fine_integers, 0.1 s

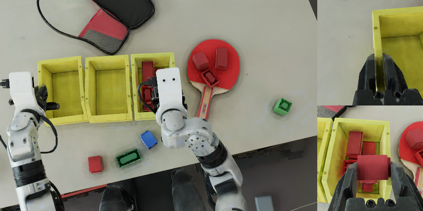R 376 -119 121, 79 -9 -61, -11 -99 0, 42. L 468 200 72, 79 -11 -60, -14 -99 0, 11. Camera 145 -45 838, 26 -6 -96, -23 -97 0
37631,-11925,12054,27670,-1520,13661,4168,46774,19978,7157,27440,-1845,13789,1120

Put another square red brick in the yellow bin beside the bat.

37917,-10783,11827,27524,-1845,13602,0,46780,19971,7169,27417,-1874,13798,0
